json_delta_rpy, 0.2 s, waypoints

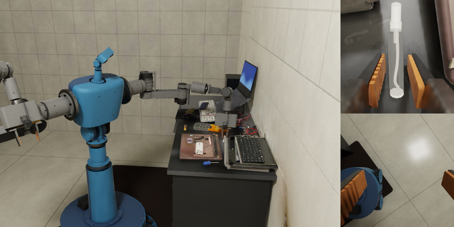R 263 -491 321, 38 -1 -93, -2 -100 0, 68. L 503 640 22, 10 -22 -97, -91 -41 0, 20. Base. Head 36 52. Camera 1409 -947 834, -62 71 -34, 76 66 0

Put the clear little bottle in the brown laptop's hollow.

{"left": {"position": {"x": 0.1, "y": -0.1, "z": -3.1}, "rotation": {"roll": -0.1, "pitch": 0.0, "yaw": -0.1}, "grip": 0.31}, "head": {"pan": -0.2, "tilt": 0.0}}
